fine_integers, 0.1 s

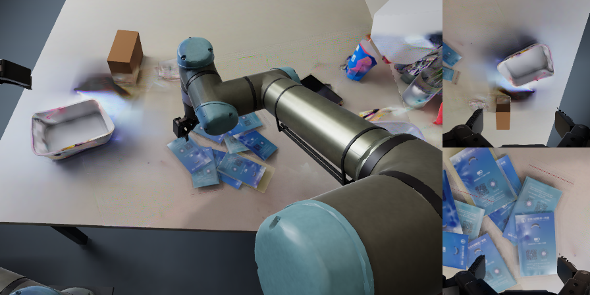R 489 28 126, 6 -2 -100, -58 81 -4, 88. L 373 374 431, 50 2 -87, -1 100 1, 88. Camera 5 -3 858, 51 -4 -86, 2 -100 6
48930,2795,12603,-9432,29461,-488,8759,37275,37387,43062,-97,26197,196,8760

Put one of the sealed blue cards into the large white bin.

50225,7530,9171,-10704,29577,-271,8760,37275,37387,43063,-98,26197,196,8760
